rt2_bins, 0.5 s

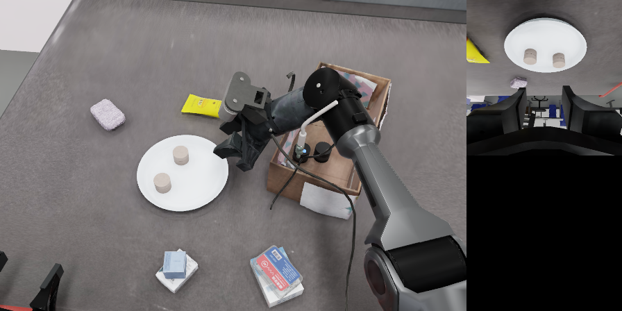R 444 14 149, 11 71 -69, -99 13 -3, 46. L 198 282 125, 99 -10 -8, 10 99 6, 86. Camera 11 -50 704, 59 6 -81, 10 -99 0

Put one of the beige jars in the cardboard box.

0 117 176 101 124 134 138 121 128 128 128 128 128 128 0
